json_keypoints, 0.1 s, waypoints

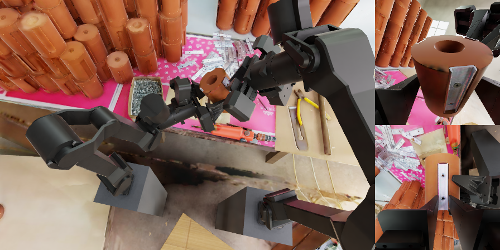R 250 -41 265, 29 50 -82, -95 28 -16, 14. L 264 -22 203, 55 -82 19, -81 -45 39, 74. Camera -68 4 678, 42 8 -91, 20 -98 0
{"right": {"points": [216.0, -100.5, 363.2, 266.4, -45.9, 267.5, 234.1, -36.4, 261.9]}, "left": {"points": [198.2, 75.9, 180.4, 225.7, -43.0, 221.7, 301.5, -0.9, 184.9]}}

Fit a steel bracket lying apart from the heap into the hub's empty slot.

{"right": {"points": [211.8, -103.4, 365.7, 269.9, -51.5, 271.1, 222.2, -37.3, 263.0]}, "left": {"points": [197.8, 75.6, 180.4, 240.8, -34.7, 214.0, 284.4, -10.9, 192.9]}}
